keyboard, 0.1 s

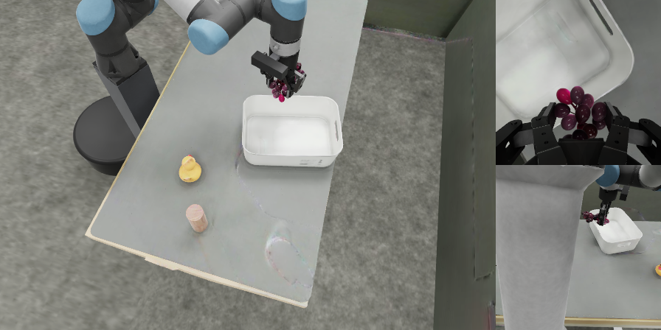R 88 735 626, 0 100 0, -80 0 60, 56. Camera 885, 0 89 46, 100 0 0

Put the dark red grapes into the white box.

> d16 f1 s21 q1 x40
